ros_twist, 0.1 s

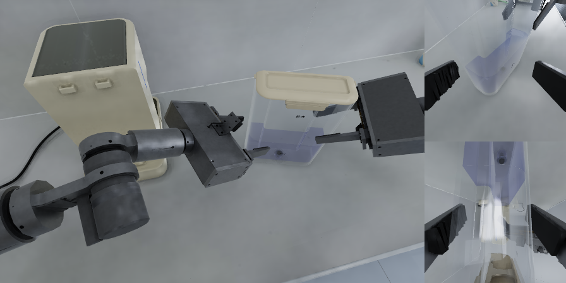R 616 -301 135, 15 85 -50, -98 18 0, 69. L 589 -141 136, 43 -75 -50, -87 -50 0, 86. Camera 298 -60 545, 56 0 -83, 0 -100 0

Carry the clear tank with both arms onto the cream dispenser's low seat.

right_twist: {linear: {x: 0.000, y: 0.000, z: 0.000}, angular: {x: 0.00, y: 0.00, z: 0.00}}
right_gripper: {position: 0.064}
left_twist: {linear: {x: -0.028, y: 0.014, z: -0.036}, angular: {x: 0.00, y: -0.01, z: 0.09}}
left_gripper: {position: 0.096}
